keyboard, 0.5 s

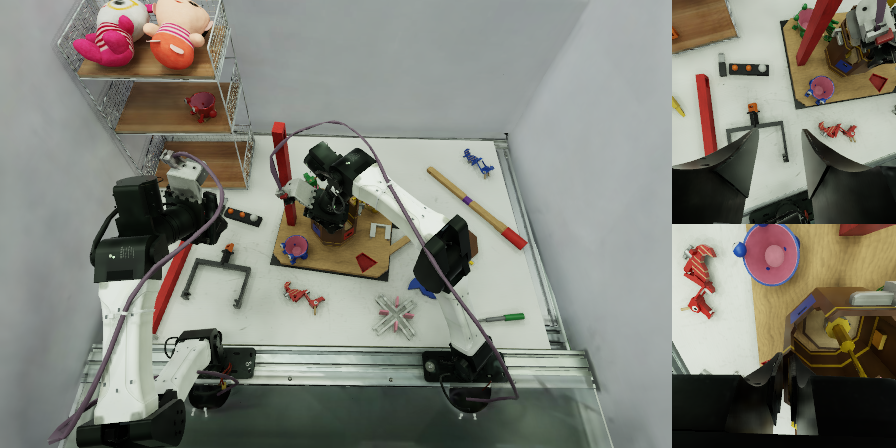R 5 813 471, -35 94 -1, 12 5 99, 4. L -238 660 397, 32 57 76, 94 -11 -32, 46. Camera 953, 2 86 51, 100 -3 0

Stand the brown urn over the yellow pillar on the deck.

R> d2 f6 s2 x4 L> x1
